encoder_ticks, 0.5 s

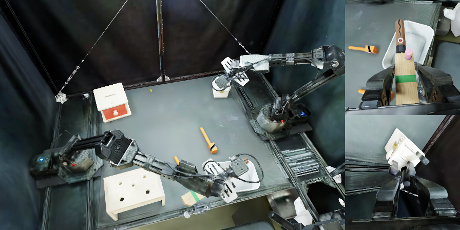R joints -33 -24 43 -33 63 -45, 226 -318 161, 51 -12 -85, 79 47 40, 23. L joints -35 49 -48 38 73 -57, -251 -106 116, 33 -56 -76, -93 -32 -17, 42. Camera -510 150 905, 60 -13 -79, -22 -97 -1
1670,1772,2541,1672,2769,1531,23,1653,2602,1498,2481,2881,1401,42

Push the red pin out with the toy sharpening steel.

1667,1772,2541,1673,2770,1531,0,1653,2602,1498,2481,2881,1401,25
